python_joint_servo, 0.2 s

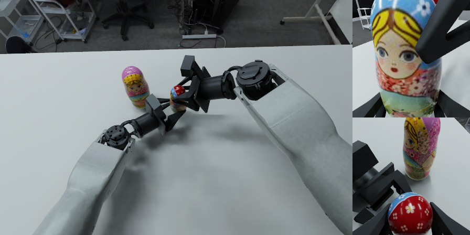R joints -11 -26 29 96 -2 -25 52, 539 -5 133, 24 81 -53, 96 -28 0, 44. L joints -4 12 -17 -85 4 -7 38, 538 -2 62, 56 -82 -13, -83 -56 -3, 51. Camera 254 -10 559, 44 3 -90, -1 -100 -3
right.servo_j([-0.189, -0.448, 0.505, 1.681, -0.039, -0.437, 0.901])
right.gripper.move(0.044)
left.servo_j([-0.066, 0.205, -0.305, -1.481, 0.068, -0.129, 0.664])
left.gripper.move(0.051)

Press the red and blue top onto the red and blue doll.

right.servo_j([-0.186, -0.440, 0.508, 1.701, -0.035, -0.447, 0.899])
right.gripper.move(0.000)
left.servo_j([-0.082, 0.220, -0.297, -1.498, 0.073, -0.120, 0.669])
left.gripper.move(0.076)
